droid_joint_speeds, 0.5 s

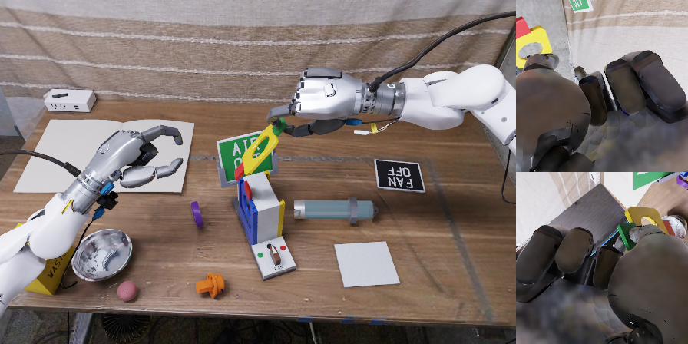R joints 11 -56 -62 -80 -63 54 -40, 570 -55 340, 19 60 -78, -21 -75 -63, 5, tips -10 -160 229, -6 -168 228, 4 -138 136, 28 -137 128, 36 -151 114. L joints 46 40 15 -78 25 -51 16, 552 142 292, 32 -87 -39, 79 1 62, 25, tips -54 150 220, -51 182 221, -24 140 124, -1 144 121, 16 150 113. Camera 27 -1 824, 66 -2 -75, -1 -100 1

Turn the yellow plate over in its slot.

[-0.38, -0.10, 0.02, -0.02, 0.58, -0.24, 0.03, 1.00, 0.000, 0.000, 0.000, 0.000, 0.000, 0.000, 0.000, 0.000, 0.000, 0.000, 0.000, 0.000, 0.000, 0.000, 0.000, 0.00, 0.00, 0.00, 0.00, 0.00, 0.00, 0.00, 0.71, 0.000, 0.000, 0.000, 0.000, 0.000, 0.000, 0.000, 0.000, 0.000, 0.000, 0.000, 0.000, 0.000, 0.000, 0.000]
